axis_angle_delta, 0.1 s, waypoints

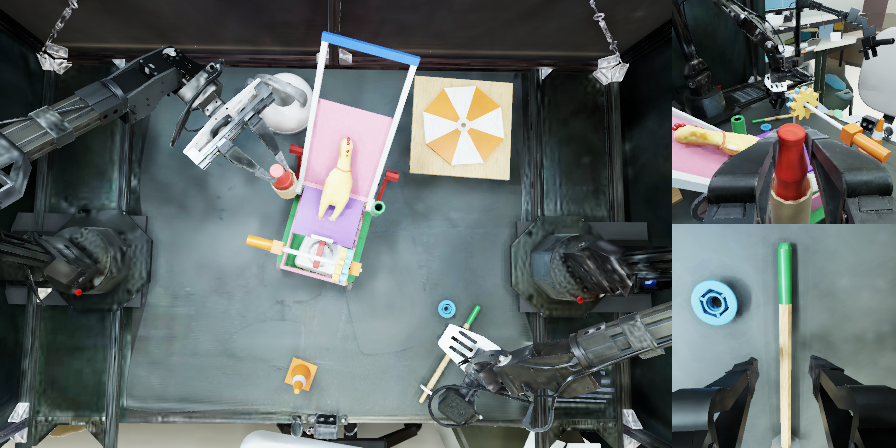R -154 -258 44, -4 2 -100, -56 -83 0, 36. L 135 82 266, -70 -72 3, -72 70 1, 15. Camera 11 3 855, 8 -1 -100, 1 -100 2

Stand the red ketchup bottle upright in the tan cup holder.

right position: 0.0 -0.2 -0.2; rotation: -0.93 -0.18 -0.31 0.9; gripper: 3.6
left position: 0.1 0.0 -1.4; rotation: 0.97 0.23 0.10 0.9; gripper: 0.0
